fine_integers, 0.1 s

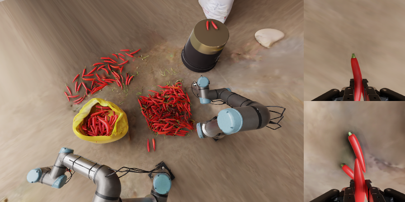R 380 -454 80, 13 -41 -90, 56 78 -27, 22. L 498 835 68, 0 0 -100, -47 88 0, 16. Camera 200 232 1328, 24 -19 -95, -61 -79 0
38000,-45430,7989,8095,27245,-5352,2211,49769,83471,6790,7584,-30465,42,1646

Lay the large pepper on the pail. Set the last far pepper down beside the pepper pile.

38030,-45386,8132,8092,27224,-5378,2243,49834,83541,7084,7595,-30502,27,1664
